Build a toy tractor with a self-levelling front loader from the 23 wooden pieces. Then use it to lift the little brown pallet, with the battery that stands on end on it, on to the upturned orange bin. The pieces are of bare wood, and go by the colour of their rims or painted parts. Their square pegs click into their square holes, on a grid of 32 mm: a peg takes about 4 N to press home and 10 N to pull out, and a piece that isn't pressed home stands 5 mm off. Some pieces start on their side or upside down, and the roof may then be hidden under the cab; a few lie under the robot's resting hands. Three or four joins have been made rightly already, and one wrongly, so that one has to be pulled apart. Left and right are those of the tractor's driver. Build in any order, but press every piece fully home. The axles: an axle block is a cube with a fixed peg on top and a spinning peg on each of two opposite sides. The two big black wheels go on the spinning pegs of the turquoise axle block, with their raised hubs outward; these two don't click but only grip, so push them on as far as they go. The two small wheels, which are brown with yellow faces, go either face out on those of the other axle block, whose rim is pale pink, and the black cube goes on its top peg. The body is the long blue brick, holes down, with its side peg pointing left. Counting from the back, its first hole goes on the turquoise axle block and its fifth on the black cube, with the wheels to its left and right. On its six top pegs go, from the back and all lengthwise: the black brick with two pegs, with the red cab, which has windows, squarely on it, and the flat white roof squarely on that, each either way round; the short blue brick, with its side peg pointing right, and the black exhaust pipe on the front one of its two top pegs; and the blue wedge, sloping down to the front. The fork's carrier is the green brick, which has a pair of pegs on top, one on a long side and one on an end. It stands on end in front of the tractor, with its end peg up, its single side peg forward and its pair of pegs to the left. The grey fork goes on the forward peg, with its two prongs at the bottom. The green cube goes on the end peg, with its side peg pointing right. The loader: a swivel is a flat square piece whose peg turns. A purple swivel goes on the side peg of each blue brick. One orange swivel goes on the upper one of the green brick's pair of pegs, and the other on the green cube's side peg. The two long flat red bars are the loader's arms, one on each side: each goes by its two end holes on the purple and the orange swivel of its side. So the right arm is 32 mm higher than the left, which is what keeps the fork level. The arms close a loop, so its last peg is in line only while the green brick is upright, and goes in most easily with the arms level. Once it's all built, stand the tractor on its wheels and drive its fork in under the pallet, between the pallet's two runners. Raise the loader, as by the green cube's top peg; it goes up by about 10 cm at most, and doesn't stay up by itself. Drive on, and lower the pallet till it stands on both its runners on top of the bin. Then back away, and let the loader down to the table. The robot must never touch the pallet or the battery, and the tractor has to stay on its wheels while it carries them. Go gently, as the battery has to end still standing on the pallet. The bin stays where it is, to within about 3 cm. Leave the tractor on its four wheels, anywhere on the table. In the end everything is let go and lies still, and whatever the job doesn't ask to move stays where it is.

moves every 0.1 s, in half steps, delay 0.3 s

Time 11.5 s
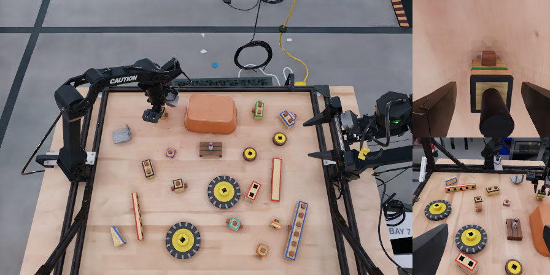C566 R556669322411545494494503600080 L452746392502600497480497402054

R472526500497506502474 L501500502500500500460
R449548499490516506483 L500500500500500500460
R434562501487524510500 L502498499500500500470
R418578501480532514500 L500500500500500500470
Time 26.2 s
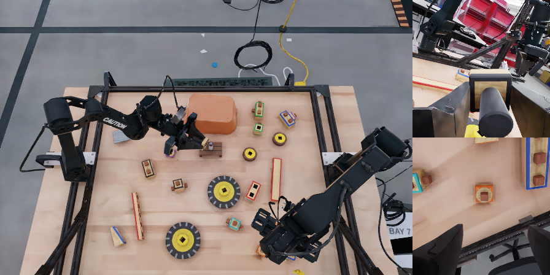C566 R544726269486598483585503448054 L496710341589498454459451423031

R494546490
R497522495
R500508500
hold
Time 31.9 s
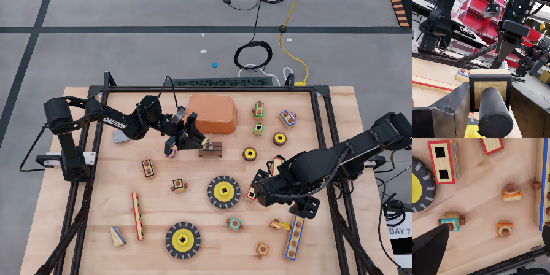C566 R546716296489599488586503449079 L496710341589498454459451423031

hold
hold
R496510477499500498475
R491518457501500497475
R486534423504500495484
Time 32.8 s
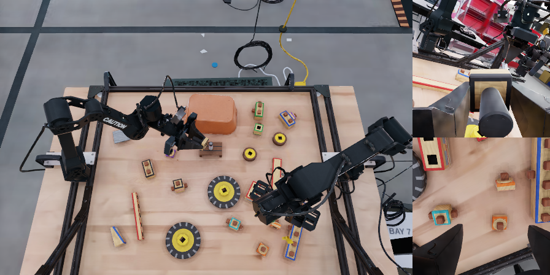C566 R545719285491599491586503449054 L496710341589498454459451423031

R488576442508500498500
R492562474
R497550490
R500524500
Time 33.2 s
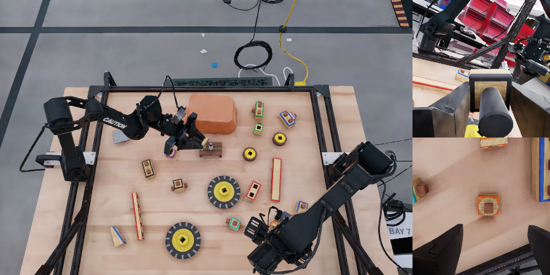C566 R542734267494600498586504449054 L496710341589498454459451423031

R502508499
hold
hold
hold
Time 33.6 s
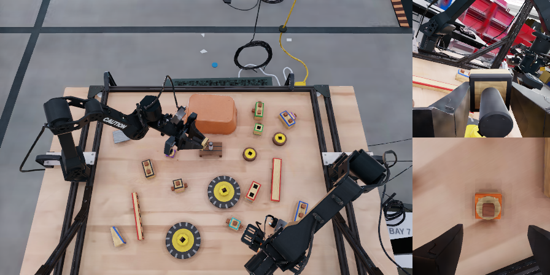C566 R541742265494600499586505449054 L496710341589498454459451423031

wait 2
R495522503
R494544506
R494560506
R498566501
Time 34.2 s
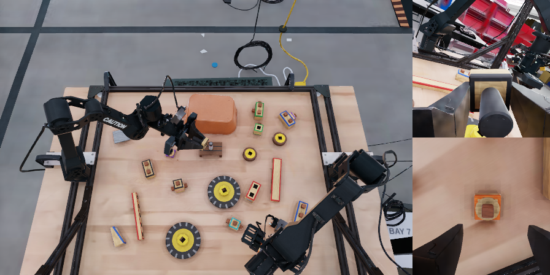C566 R541743265494600499586505449054 L496710341589498454459451423031

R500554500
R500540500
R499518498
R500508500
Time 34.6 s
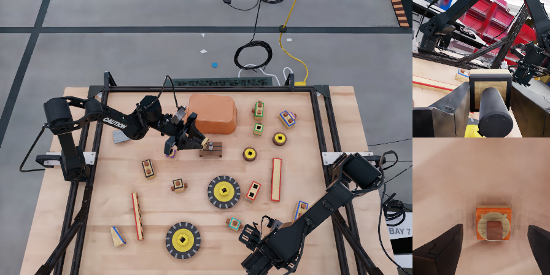C566 R540754265494600499586505449054 L496710341589498454459451423031

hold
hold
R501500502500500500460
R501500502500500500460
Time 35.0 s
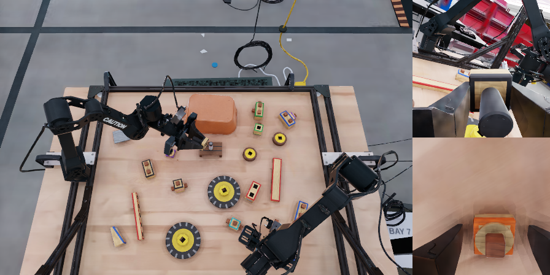C566 R540757266494600499586505449054 L496710341589498454459451423031

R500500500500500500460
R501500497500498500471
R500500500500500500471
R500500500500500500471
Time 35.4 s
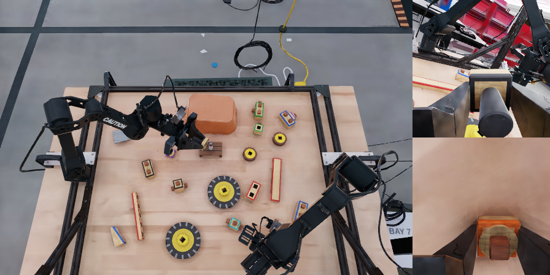C566 R540758266494600499586505449031 L496710341589498454459451423031

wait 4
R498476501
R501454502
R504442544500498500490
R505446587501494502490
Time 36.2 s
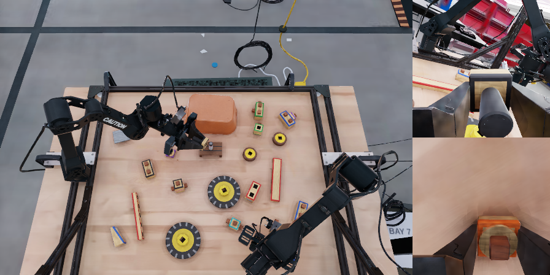C566 R540757265494600499586505450031 L496710341589498454459451423031

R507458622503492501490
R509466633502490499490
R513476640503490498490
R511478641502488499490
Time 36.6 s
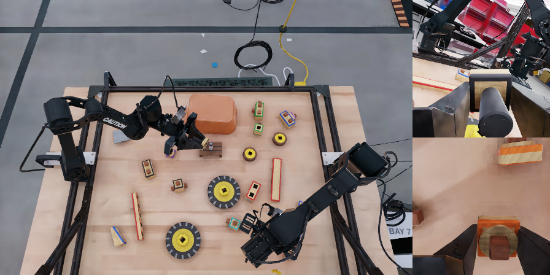C566 R540746276493600499587505451031 L496710341589498454459451423031

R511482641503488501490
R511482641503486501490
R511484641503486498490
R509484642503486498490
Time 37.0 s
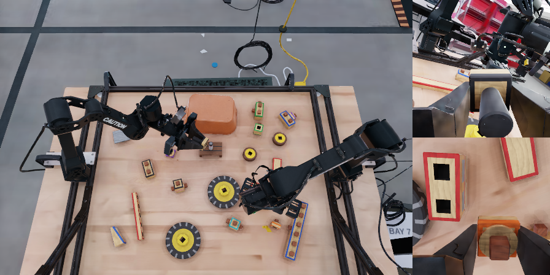C566 R542740304494600499591505458031 L496710341589498454459451423031

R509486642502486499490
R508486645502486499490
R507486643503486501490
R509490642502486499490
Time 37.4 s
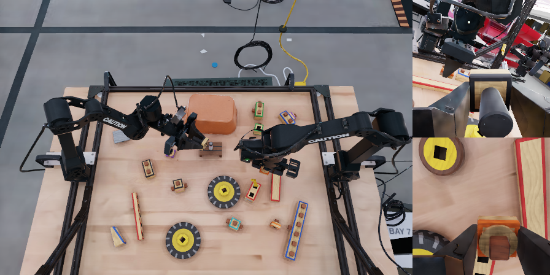C566 R543737332494600500594505467031 L496710341589498454459451423031

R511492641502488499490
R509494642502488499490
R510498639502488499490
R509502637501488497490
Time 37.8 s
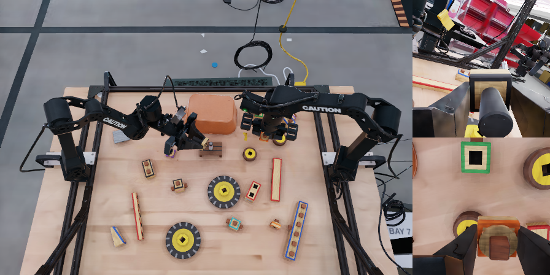C566 R544735360494600500597506476031 L496710341589498454459451423031

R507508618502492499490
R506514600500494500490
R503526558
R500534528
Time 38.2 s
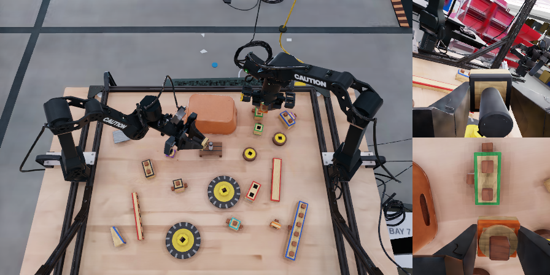C566 R545735388494600500598506483031 L496710341589498454459451423031

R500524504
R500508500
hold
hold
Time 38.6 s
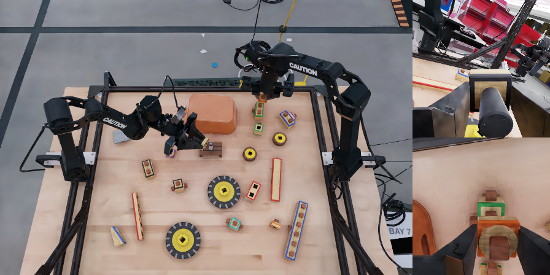C566 R546740399494600500599506485031 L496710341589498454459451423031

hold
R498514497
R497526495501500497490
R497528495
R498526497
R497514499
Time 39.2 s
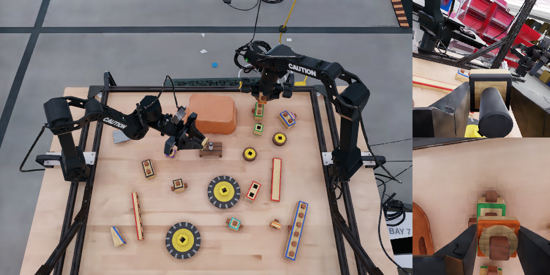C566 R546742398494600499599505485031 L496710341589498454459451423031

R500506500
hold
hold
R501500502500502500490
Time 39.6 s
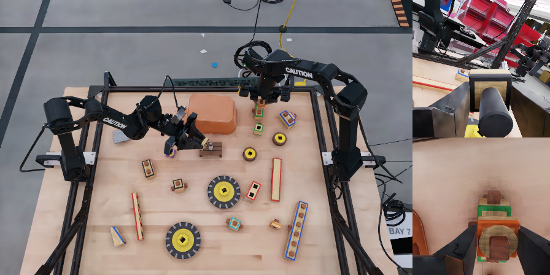C566 R545746397495600499599505485031 L496710341589498454459451423031

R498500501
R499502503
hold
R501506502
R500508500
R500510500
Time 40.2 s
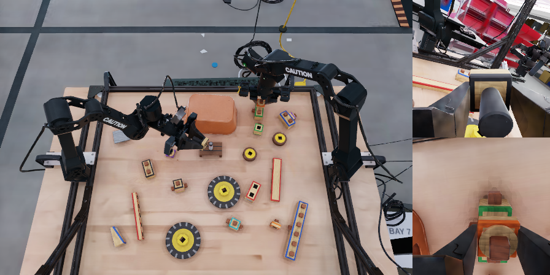C566 R545746398495600499599505485031 L496710341589498454459451423031

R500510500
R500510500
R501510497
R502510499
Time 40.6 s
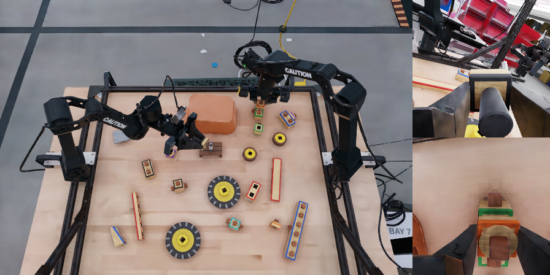C566 R545747398495600500599505484031 L496710341589498454459451423031

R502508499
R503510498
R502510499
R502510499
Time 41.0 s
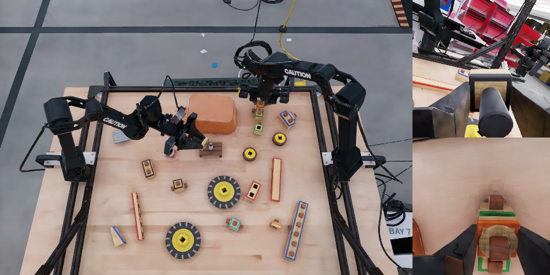C566 R545749398495600500599505484031 L496710341589498454459451423031

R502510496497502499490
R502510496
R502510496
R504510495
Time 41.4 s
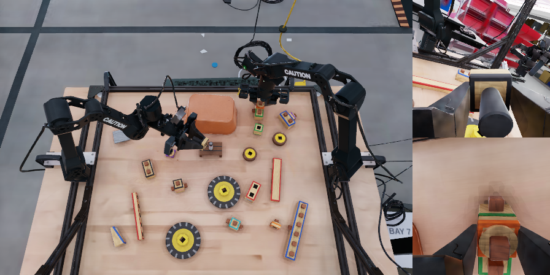C566 R545750398494600500599506484031 L496710341589498454459451423031

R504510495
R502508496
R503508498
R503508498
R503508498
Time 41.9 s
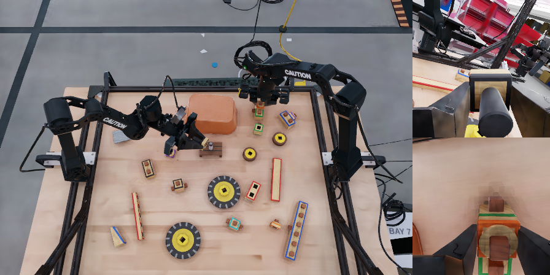C566 R545750398494600500599506484031 L496710341589498454459451423031

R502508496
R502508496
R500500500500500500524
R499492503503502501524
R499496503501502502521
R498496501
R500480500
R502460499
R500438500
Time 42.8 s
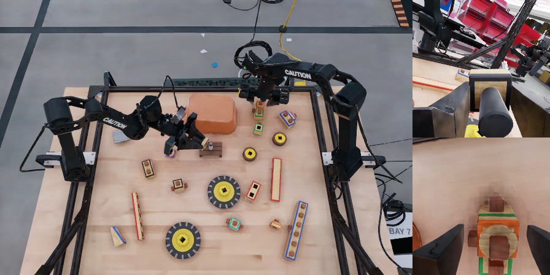C566 R545750398494600501598506483053 L496710341589498454459451423031

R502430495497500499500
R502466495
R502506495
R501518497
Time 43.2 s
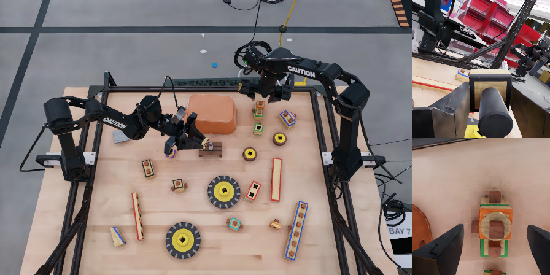C566 R545741398494600500598506483053 L496710341589498454459451423031

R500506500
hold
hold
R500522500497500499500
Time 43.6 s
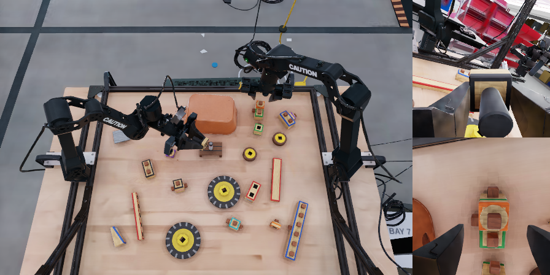C566 R545740397494600500598506483053 L496710341589498454459451423031

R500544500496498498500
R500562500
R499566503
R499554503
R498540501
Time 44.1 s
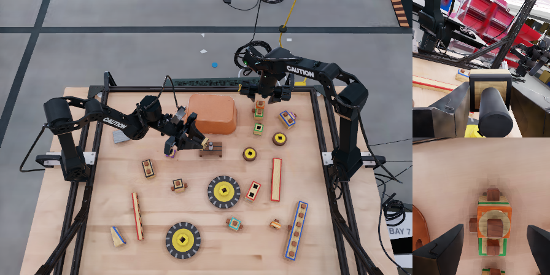C566 R545745397495600498598505483053 L496710341589498454459451423031

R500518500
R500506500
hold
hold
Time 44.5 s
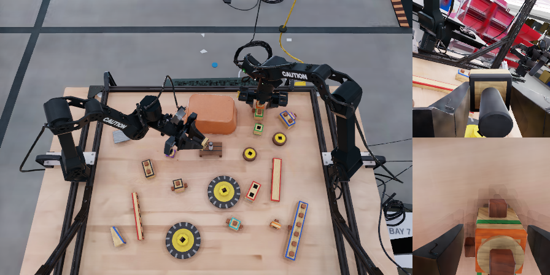C566 R545755397495600498599505484053 L496710341589498454459451423031

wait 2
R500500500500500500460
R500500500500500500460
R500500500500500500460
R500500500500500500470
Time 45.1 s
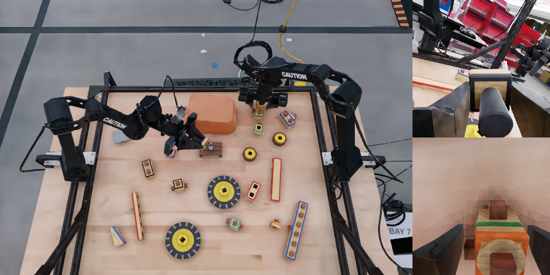C566 R545755397495600498599505484047 L496710341589498454459451423031

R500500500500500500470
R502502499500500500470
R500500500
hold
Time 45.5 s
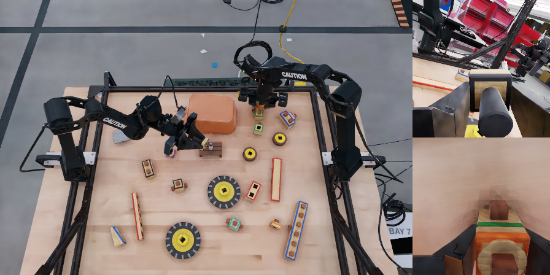C566 R545755397495600498599505484031 L496710341589498454459451423031

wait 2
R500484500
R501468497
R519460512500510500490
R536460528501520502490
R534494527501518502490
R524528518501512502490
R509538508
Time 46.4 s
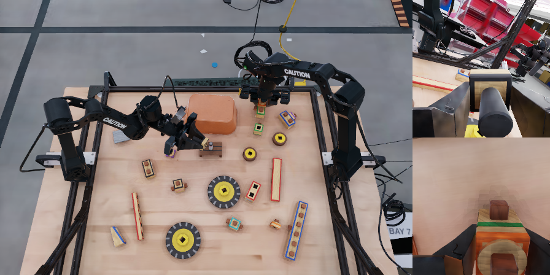C566 R548750398495600498598504480031 L496710341589498454459451423031

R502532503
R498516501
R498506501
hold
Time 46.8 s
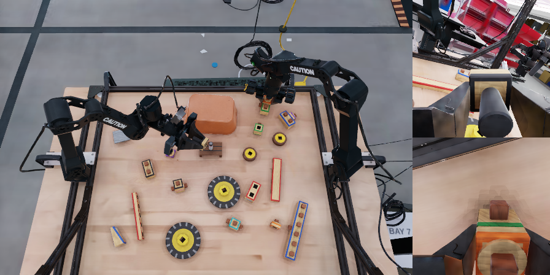C566 R552754402494600499596505472031 L496710341589498454459451423031

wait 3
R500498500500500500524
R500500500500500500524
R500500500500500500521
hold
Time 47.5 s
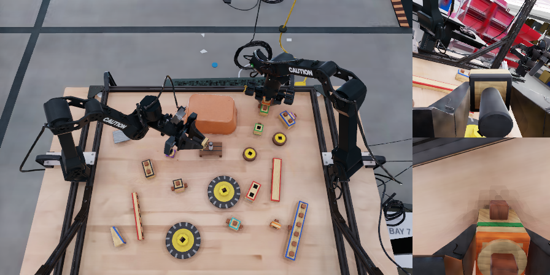C566 R552755402494600499596505473032 L496710341589498454459451423031

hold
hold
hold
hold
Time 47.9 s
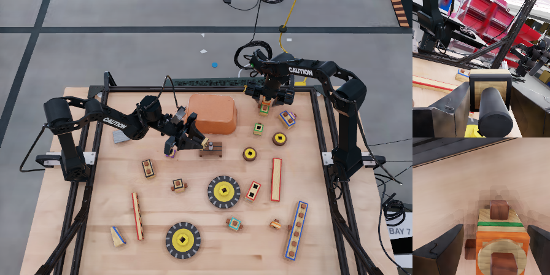C566 R552755402494600499596505473053 L496710341589498454459451423031

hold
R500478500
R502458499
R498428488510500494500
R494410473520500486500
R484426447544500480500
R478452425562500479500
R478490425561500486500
